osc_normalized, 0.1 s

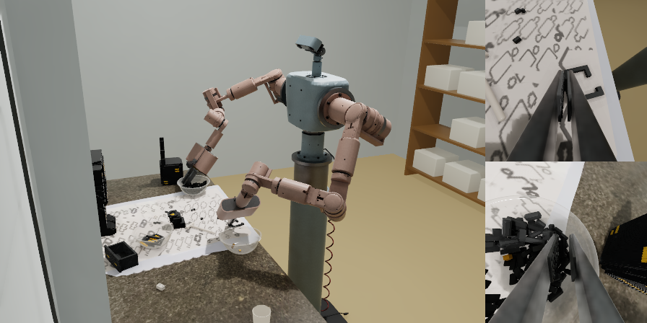R 536 -230 47, 60 4 -80, 35 -91 22, 13. L 447 172 28, -1 -69 -72, -100 1 1, 3. Camera 940 1678 855, -32 -88 -34, -94 34 0

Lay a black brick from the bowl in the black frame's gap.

[-0.006, -0.005, -0.012, 0.000, 0.000, 0.000, 0.71, 0.002, -0.004, -0.006, 0.000, 0.000, 0.000, 0.94]
